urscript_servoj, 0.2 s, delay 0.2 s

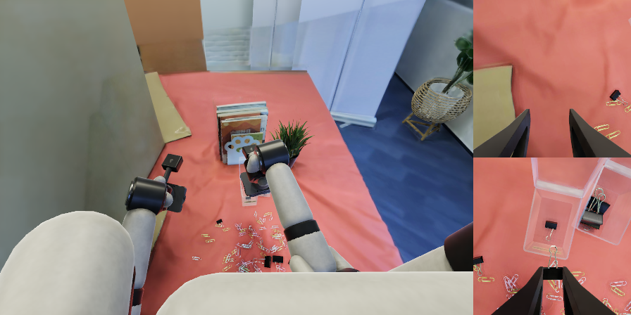R joints 9 -14 -24 -106 -23 87 -7, 500 3 106, 33 11 -94, 31 -95 -1, 17. L joints 23 21 4 -139 -16 75 -36, 459 232 124, 53 -15 -84, -26 -96 0, 35. Torso joints 709. Base. Camera 65 61 693, 70 0 -71, 0 -100 0
servoj([0.1518, -0.2381, -0.4251, -1.8507, -0.4023, 1.5255, -0.1240]) # right
rq_move(207) # right
servoj([0.3977, 0.3646, 0.0714, -2.4277, -0.2858, 1.3141, -0.6294]) # left
rq_move(156) # left
set_torso([0.709])
set_base([0.000, 0.000, 0.0000])

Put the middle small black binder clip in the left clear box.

servoj([0.1985, -0.5106, -0.3000, -1.6902, -0.4867, 1.4351, 0.0367]) # right
rq_move(248) # right
rq_move(158) # left
